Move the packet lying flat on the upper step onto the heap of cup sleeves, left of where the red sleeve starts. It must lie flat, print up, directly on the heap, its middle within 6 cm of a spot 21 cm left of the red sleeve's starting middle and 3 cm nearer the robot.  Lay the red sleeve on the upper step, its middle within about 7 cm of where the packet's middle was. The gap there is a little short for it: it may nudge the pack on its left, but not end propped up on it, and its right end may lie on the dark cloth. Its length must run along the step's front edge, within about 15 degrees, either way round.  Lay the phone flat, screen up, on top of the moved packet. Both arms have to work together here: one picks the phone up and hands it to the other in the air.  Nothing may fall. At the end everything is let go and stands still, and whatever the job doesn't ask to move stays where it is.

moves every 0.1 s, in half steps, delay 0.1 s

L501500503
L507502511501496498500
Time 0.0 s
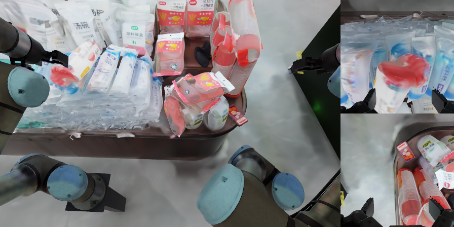C559 R622628372501588547400499504087 L398629378498589546400498500087

L518504523503492497500
L529504535504486495500
L541508543504482493500
L550510552506478489500
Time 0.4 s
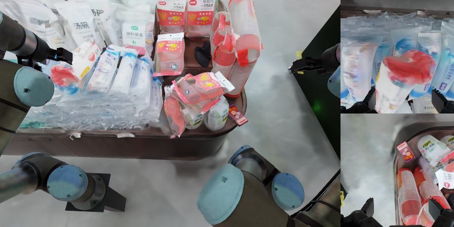C559 R622628372501588547400499504087 L402630383498588548400501493087

L561510558508476488500
L573512561511474487500
L583514563511472485500
L593516562513470481500
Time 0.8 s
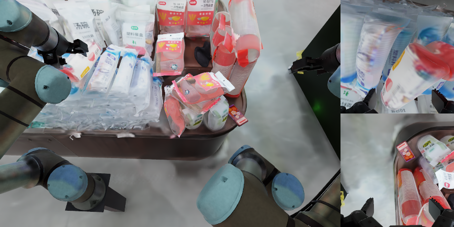C559 R622628372501588547400499504087 L415632394497585553403510477087

L602516561513470479500
L612516555514468477500
L619516549514468475500
L623518542514468471500
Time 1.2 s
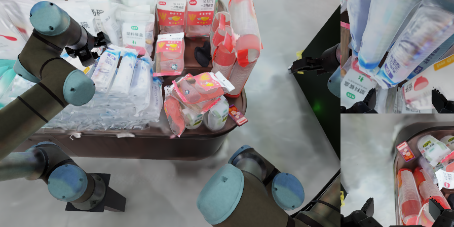C559 R622628372501588547400499504087 L434635404498581559412526460087

L626518533514470471500
L626518526514472469500
L623516517514474471500
L619516509512476468500
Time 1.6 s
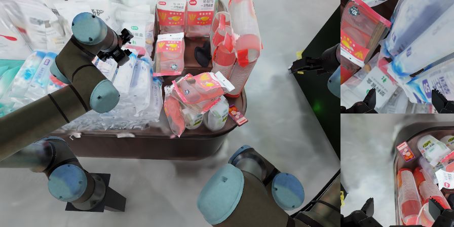C559 R622628372501588547400499504087 L456638409501575566427546449087

L613516503512478470500
L604516498509480471500
L592514494508482475500
L581510491507486477500
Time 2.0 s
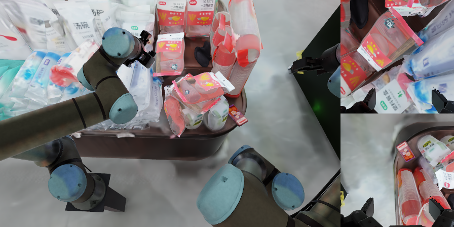C559 R622628372501588547400499504087 L475640409505570571444561444087

L566506490507488479500
L547506492505492485500
L529506495502494492500
L511504497
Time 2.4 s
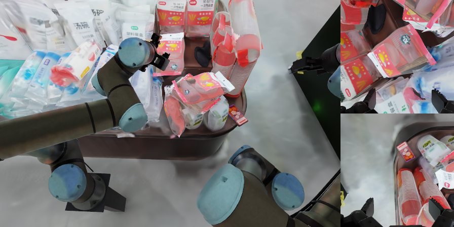C559 R622628372501588547400499504087 L485641408508567574454568443087

hold
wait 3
L503504503501500498500
L515516511504496495500
L531536523508490488500
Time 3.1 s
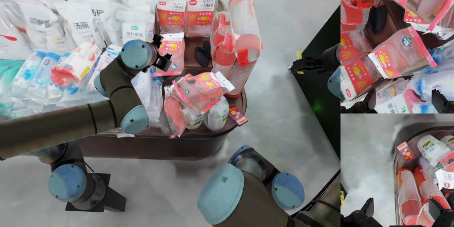C559 R622628372501588547400499504087 L486642408508566574455569443087

L543556531512484483500
L546572534516482478500
L546582534518480476500
L538590527519478473500
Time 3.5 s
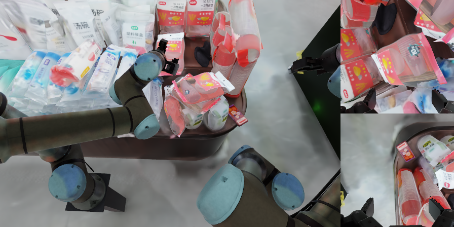C559 R622628372501588547400499504087 L494654414508558581471579446087

L529590520518478472500
L517586514518478470500
L508576509517482474500
L501566504514484475500
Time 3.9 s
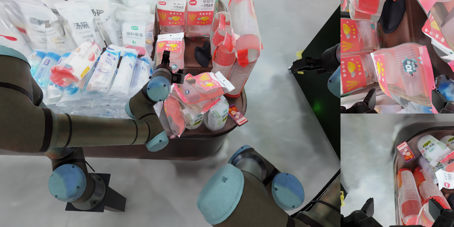C559 R622628372501588547400499504087 L498669417506547588493588453087

L496550501510488482500
L496532499506492487500
L499514497504496495500
hold
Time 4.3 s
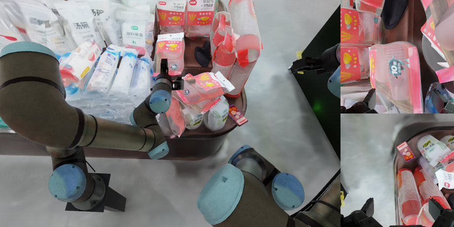C559 R622628372501588547400499504087 L497676417505542590503590457087

hold
hold
hold
L501504509
L500508519
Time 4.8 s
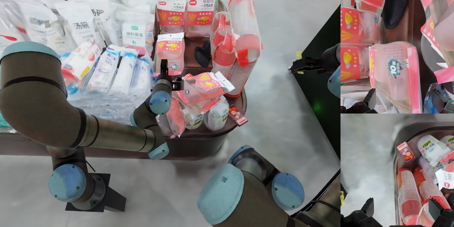C559 R622628372501588547400499504087 L497676417504542591503591458087

L500512527
L500512527
L502512526500502500500
L504512527
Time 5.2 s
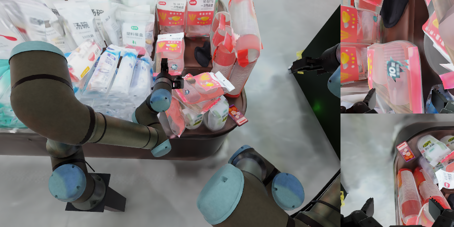C559 R622628372501588547400499504087 L497678422505542591503591458087

L504512527500506500500
L507510525500506500500
L507510525500508500500
L509508524500508500500
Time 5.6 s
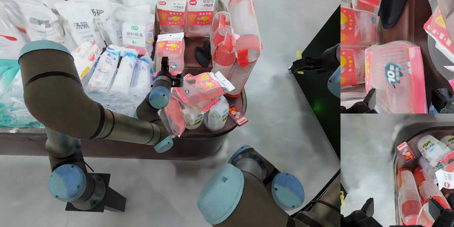C559 R622628372501588547400499504087 L498680426508542590501591457087

L507508523500508500500
L508506520500506500500
L508506520500506500500
L508504520
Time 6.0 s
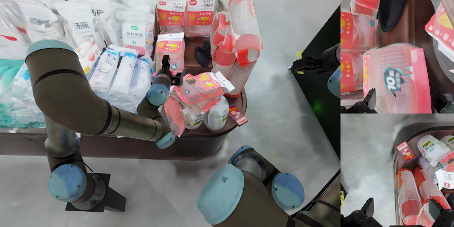C559 R622628372501588547400499504087 L500681430512542590499591458087

L505504512
L503502505
L500502500500502500460
L500502500500502500460
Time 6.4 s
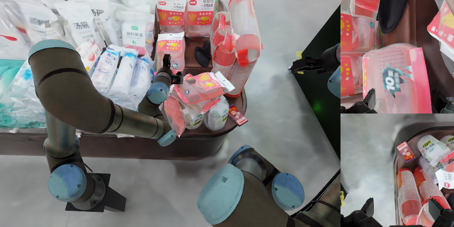C559 R622628372501588547400499504087 L501682431513542590499591458087

L500502500500502500460
L497504501500500500460
L497504501500500500460
L498504499498500499460
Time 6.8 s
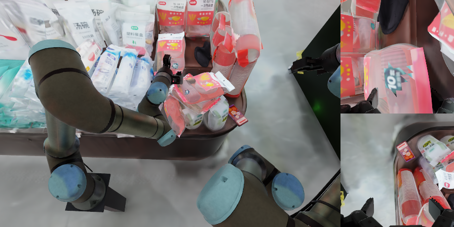C559 R622628372501588547400499504087 L501681431514542590499591458080

L498504499
L498504499
L498504499
L498504499
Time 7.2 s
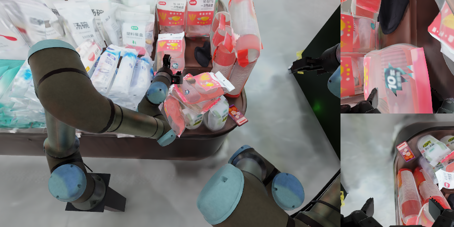C559 R622628372501588547400499504087 L501681431514542590499591458080

L497484501504500501490
L497466501506500500490
L498446499511502499490
L501442498511502497490
L501440490514500496460
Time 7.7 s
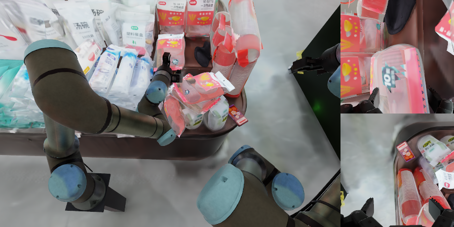C559 R622628372501588547400499504087 L500675431515538591499593462074

L502442480512498495460
L506444468513496494460
L506448462512494495460
L507450458515492494460
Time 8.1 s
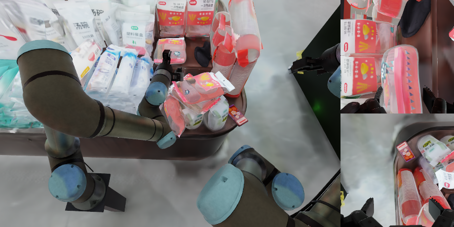C559 R622628372501588547400499504087 L501665427513530594502595469063

L507446458515492494460
L507448458515494494460
L507448460513494494460
L505450459513494494490
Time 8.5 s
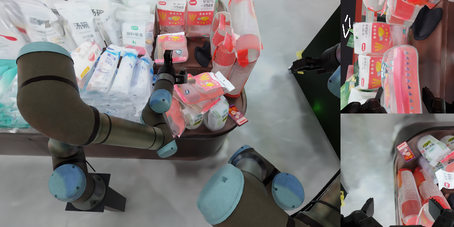C559 R622628372501588547400499504087 L503656419510522597506597478063

L507448460513492494490
L503466472509496497490
L502482488
hold
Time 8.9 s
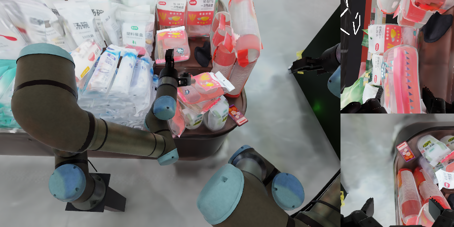C559 R622628372501588547400499504087 L504650414508516598509598484063

hold
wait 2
L497474501511510497490
L497448503521520494490
L491430501529530495490
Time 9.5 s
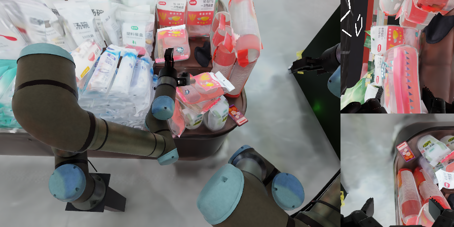C559 R622628372501588547400499504087 L503646414513510599510599489063

L485428499527530494490
L465426491525530495490
L451422484518528495490
L428420475514526496490
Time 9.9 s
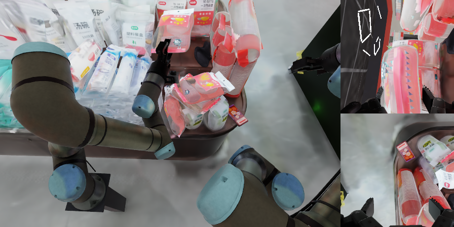C559 R622628372501588547400499504087 L498633413532494595512599502063

L418418469509524497490
L407420463508522496490
L407422463505522497490
L405426461503522497490
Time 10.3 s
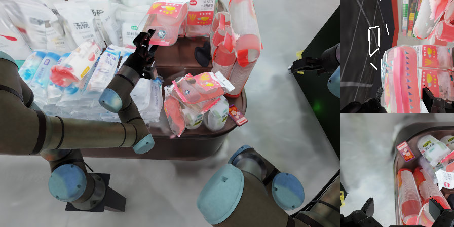C559 R622628372501588547400499504087 L483618407545488589515599505063

L403426462503522499490
L404428460503520499490
L403428462503520499490
L405428461503520499490
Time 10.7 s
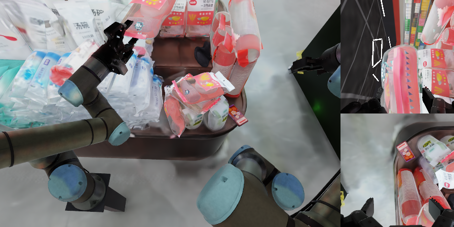C559 R622628372501588547400499504087 L466605400556487582516599505063

L403426462503520497490
L405424461503520497490
L405426463503520497490
L438452476503514499490
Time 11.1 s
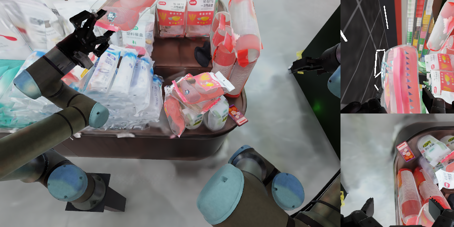C559 R622628372501588547400499504087 L449592393566484573518598504063

L472480489500506500490
hold
hold
hold
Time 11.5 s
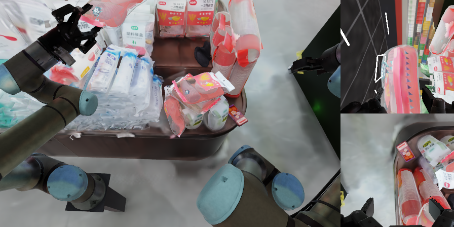C559 R622628372501588547400499504087 L445589392568484572518598504063

hold
L490506505500496500490
L454526519500486500490
L398556534500472500490
L342586541500458500490
L297604529500448500490
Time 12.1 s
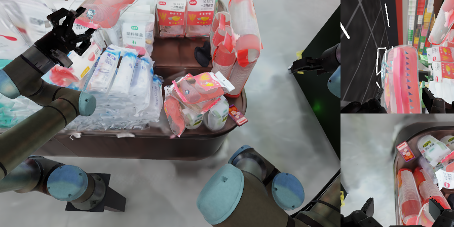C559 R622628372501588547400499504087 L431597397557484581518598507063

L267616504500440500490
L251618471500436500490
L253616439500434500490
L271606409500436500490
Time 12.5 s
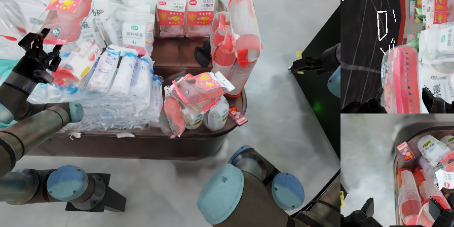C559 R622628372501588547400499504087 L388618394522484596514598513063

L303592389500442500490
L343574388500450500490
L387554402500460500490
L433532434500474500490
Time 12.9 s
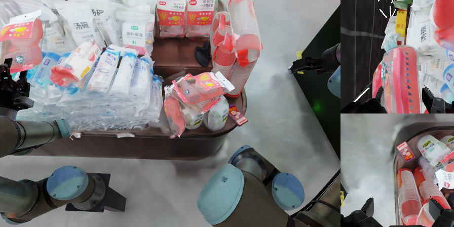C559 R622628372501588547400499504087 L357632375490483598509598517062

L470514469500488500490
L492504493
hold
hold
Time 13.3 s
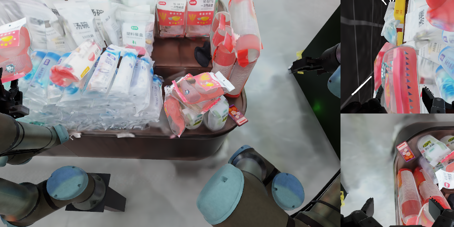C559 R622628372501588547400499504087 L353634371485483597508598518062

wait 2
L501510503498502499490
L501522504496506501490
L500530506496508501490
L500530506496506501490
L502530507497506501490
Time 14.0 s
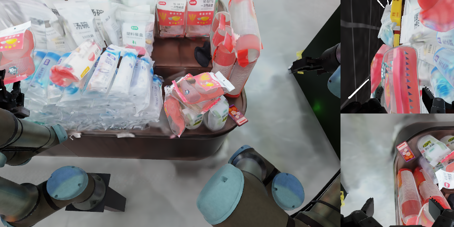C559 R622628372501588547400499504087 L353638372489486598508598515062

L500530506496506501490
L500530506497508501490
L500530506496506501490
L500530506497506501490
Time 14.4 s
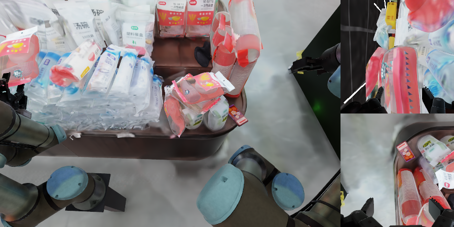C559 R622628372501588547400499504087 L354644373493488599508599513062

L500530506496506501490
L501528504
L501526503
L500516500
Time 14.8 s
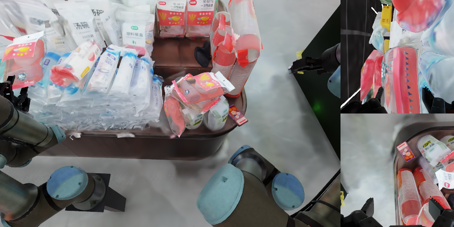C559 R622628372501588547400499504087 L354649374496489599508599511062

L500506500
L500500500500500500514
L500500500500500500514
L500500500500500500514
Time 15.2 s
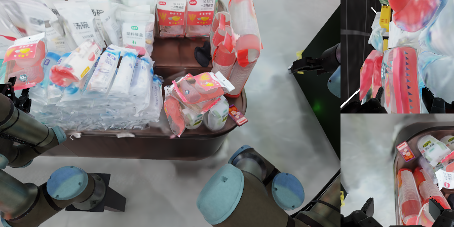C559 R622628372501588547400499504087 L354649374496489599508599511068

L500500500500500500508
hold
hold
hold
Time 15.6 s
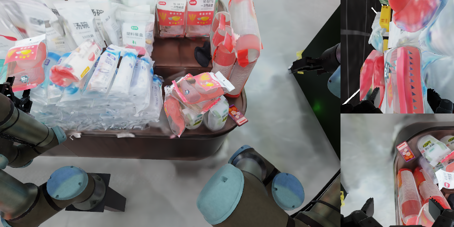C559 R622628372501588547400499504087 L354649374496489599508599511076

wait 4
L502500488
L504500476
L510470444
L515440423497500501500
L523424430486504510500
L527434454474510517500
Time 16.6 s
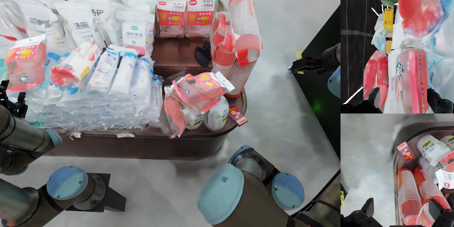C559 R622628372501588547400499504087 L356642362496492600507599508076

L529450482465514522500
L528458492465514522500
L527466500465514524505
L527466502467514525505
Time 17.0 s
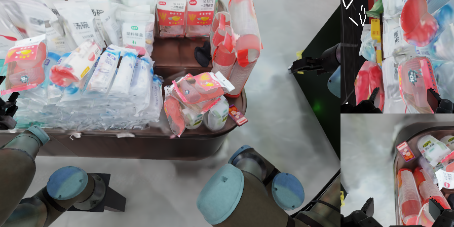C559 R622628372501588547400499504087 L360635360503511599495599489076

L527466502467514525506
L526468504465512522500
L527468502465512522500
L525468502465514524500
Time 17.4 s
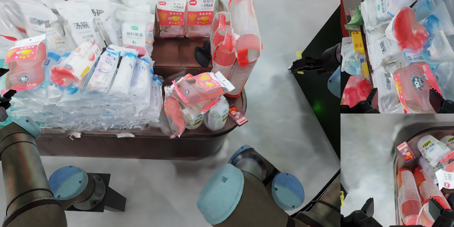C559 R622628372501588547400499504087 L365628361508537593478591466082

L525468502465514524500
L524466504465514524500
L524468504465514522505
L525468502465514522505
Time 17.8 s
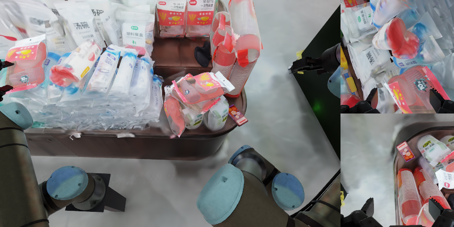C559 R622628372501588547400499504087 L370623361509557581461577450082

L516480501479508514505
L508490501491504508500
hold
hold
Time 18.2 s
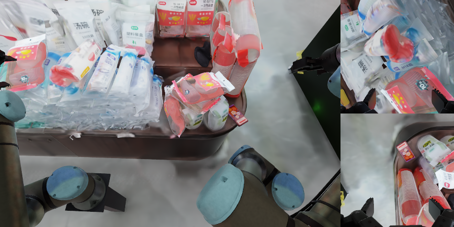C559 R622628372501588547400499504087 L372620361508565575454570445087

hold
hold
L501502509496504501500
L507506532487514508500
L516516566473532519500
